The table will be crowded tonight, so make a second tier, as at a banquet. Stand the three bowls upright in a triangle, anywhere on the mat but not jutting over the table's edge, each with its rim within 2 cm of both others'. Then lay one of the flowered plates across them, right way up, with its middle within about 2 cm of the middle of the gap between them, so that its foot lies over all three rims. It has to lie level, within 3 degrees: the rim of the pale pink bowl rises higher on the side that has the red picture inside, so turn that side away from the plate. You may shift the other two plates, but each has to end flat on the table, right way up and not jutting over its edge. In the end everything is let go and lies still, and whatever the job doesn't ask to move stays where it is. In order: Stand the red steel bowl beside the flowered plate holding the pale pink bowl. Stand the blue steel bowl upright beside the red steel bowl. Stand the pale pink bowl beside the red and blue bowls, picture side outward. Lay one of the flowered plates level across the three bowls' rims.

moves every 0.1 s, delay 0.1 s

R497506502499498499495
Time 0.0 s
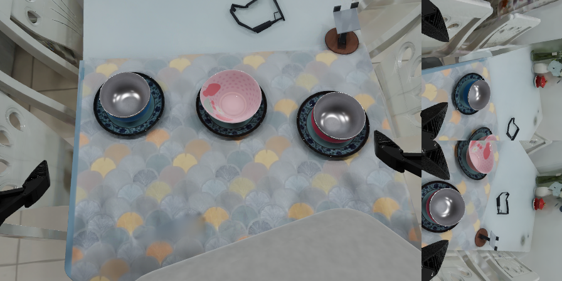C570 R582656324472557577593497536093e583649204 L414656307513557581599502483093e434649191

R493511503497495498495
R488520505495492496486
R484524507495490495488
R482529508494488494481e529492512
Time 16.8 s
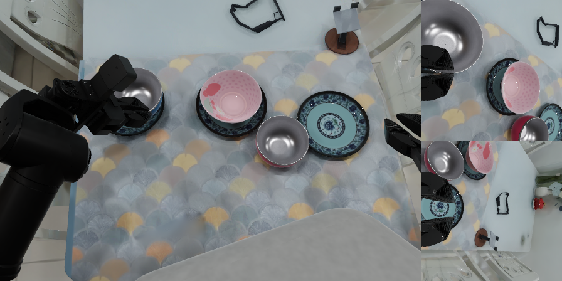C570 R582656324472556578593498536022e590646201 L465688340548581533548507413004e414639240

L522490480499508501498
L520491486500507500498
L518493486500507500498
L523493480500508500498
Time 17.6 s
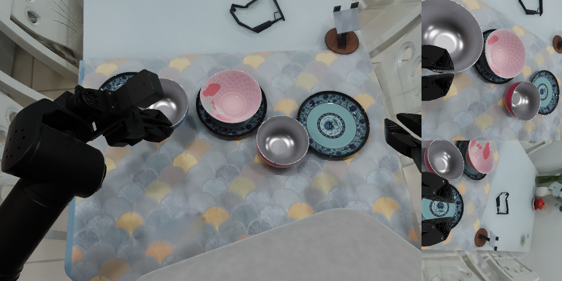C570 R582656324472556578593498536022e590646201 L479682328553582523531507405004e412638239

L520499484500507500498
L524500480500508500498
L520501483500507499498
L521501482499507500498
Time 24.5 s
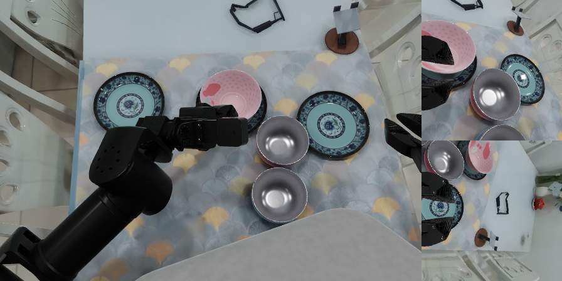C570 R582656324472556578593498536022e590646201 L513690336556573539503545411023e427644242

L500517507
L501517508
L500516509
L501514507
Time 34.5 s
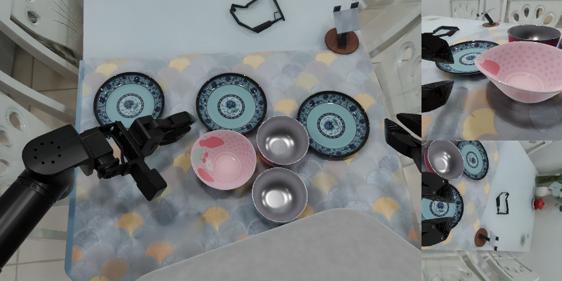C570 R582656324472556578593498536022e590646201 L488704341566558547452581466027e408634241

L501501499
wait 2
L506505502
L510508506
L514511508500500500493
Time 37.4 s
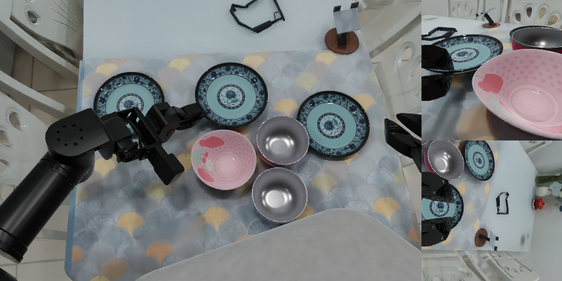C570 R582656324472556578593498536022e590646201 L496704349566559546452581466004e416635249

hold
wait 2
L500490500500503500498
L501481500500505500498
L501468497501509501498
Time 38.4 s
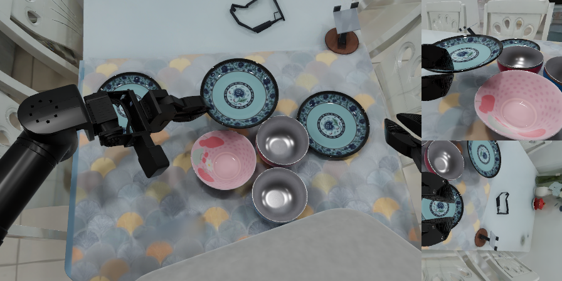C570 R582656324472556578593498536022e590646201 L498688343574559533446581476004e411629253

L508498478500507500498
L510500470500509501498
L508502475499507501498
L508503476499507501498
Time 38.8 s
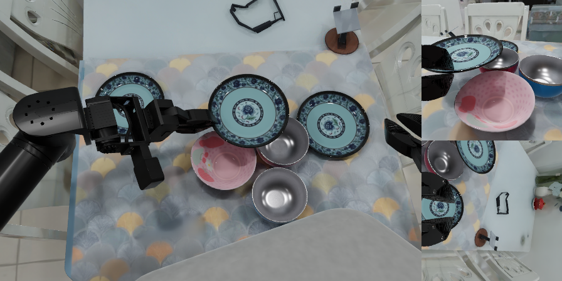C570 R582656324472556578593498536022e590646201 L502686333577559524443581483004e409628252

L509503470499508500498
L508503475500506500498
L508503475500506501498
L509503472500507501498
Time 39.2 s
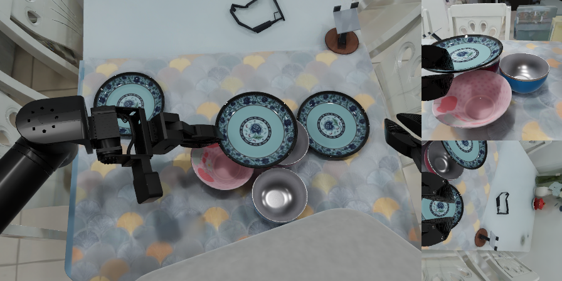C570 R582656324472556578593498536022e590646201 L505686324579559517442580488004e408628250

L508502476499507500498
L507507480499505500498
L505510484500504501498
L505511483499504501498
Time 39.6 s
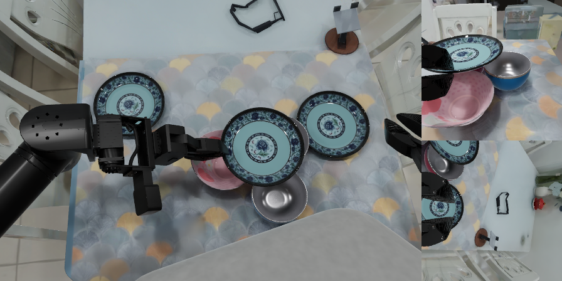C570 R582656324472556578593498536022e590646201 L507687316580560511441580493004e407628249

L504508486499504500498
L503509493
L501511497
L500511498
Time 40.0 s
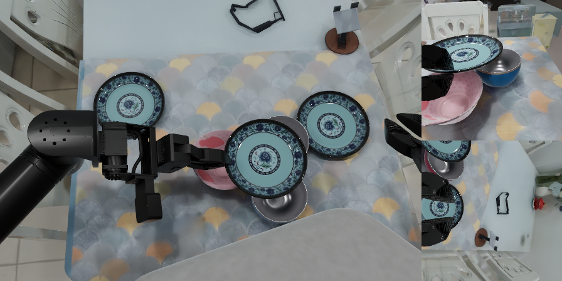C570 R582656324472556578593498536022e590646201 L509690312580560507441580496004e408629249

L500509498
L500509498
L500509498
L500509497
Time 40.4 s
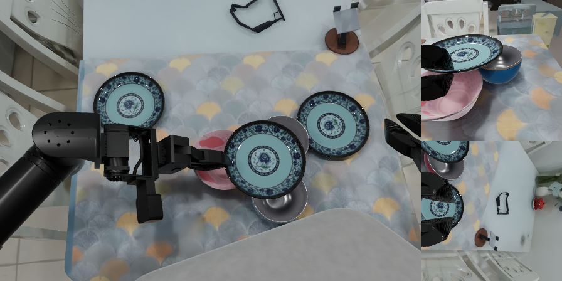C570 R582656324472556578593498536022e590646201 L509692312580560507440580496004e408629249

L500508497
L500505497499500501514
L500504498499500500513
L500503498500500500510
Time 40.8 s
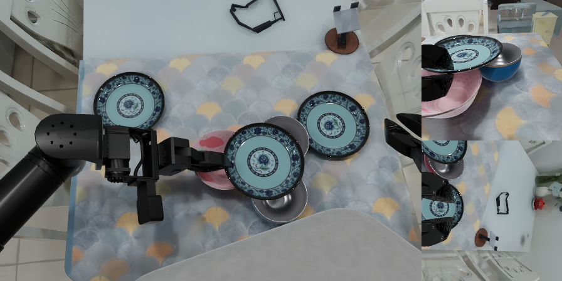C570 R582656324472556578593498536022e590646201 L509694312580560507441580495008e409629249

L499504498
L499504498
L498504499
L499504499
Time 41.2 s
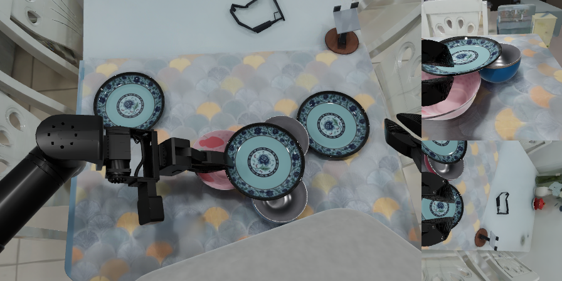C570 R582656324472556578593498536022e590646201 L509694312580559507441581496015e409630249

L499503500
L499502500
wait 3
L490493499
L480485498
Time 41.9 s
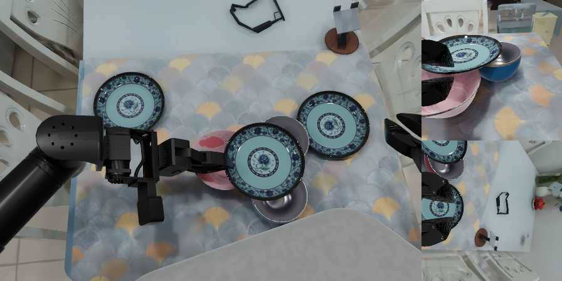C570 R582656324472556578593498536022e590646201 L508694311580560507440580495015e408629248

L471471498498496498512
L469460499496492496512
L467454499495489494525
L468452498494487493520
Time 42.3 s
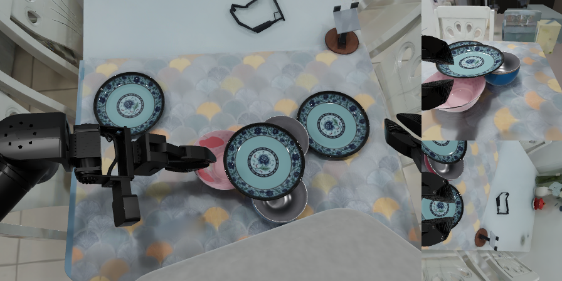C570 R582656324472556578593498536022e590646201 L498682311582557510445582486026e399624243

L470456498494488494526
L474461496495489495518
L481471497497492497517
L487479497498495498510
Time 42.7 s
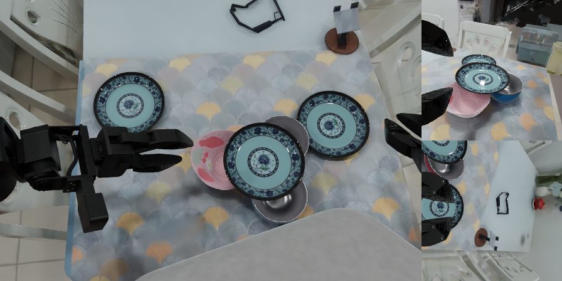C570 R582656324472556578593498536022e590646201 L487665310584551520455585471052e388615233

L494489499499498499506
L498496500
hold
L501498500
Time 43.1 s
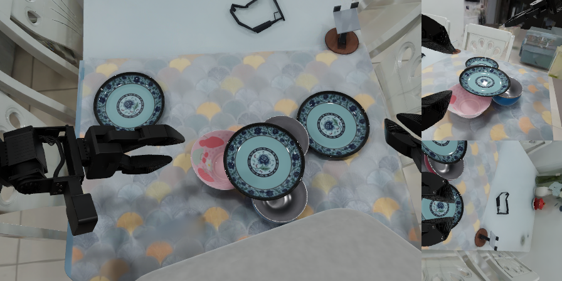C570 R582656324472556578593498536022e590646201 L484662310583551522457584468060e385611230

L501498500
L501498500
L501498500
hold
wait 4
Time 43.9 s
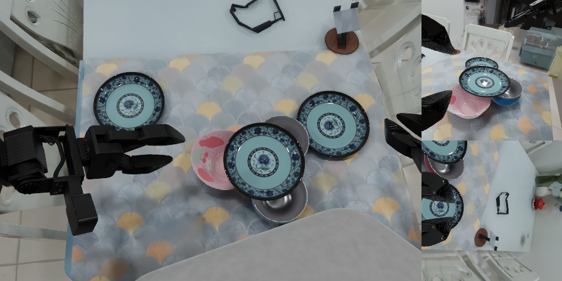C570 R582656324472556578593498536022e590646201 L484662310583551522457585468060e385611230

hold
hold
hold
hold
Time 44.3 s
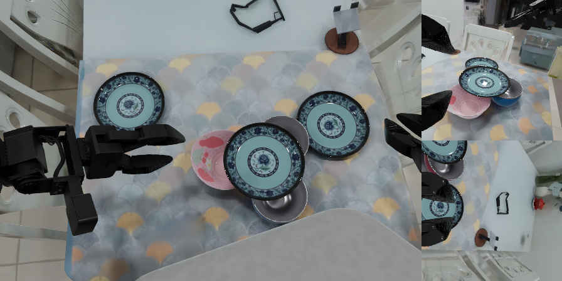C570 R582656324472556578593498536022e590646201 L484661310583551522457585468060e385611230

hold
hold
hold
hold
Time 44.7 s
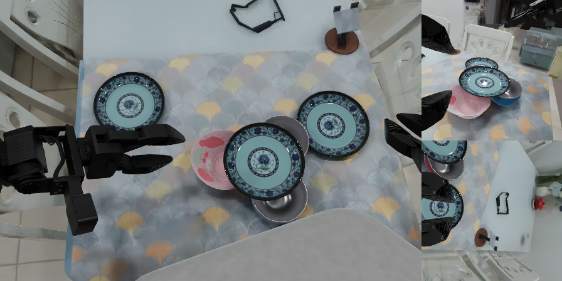C570 R582656324472556578593498536022e590646201 L484661310583551522457585468060e385611230

done
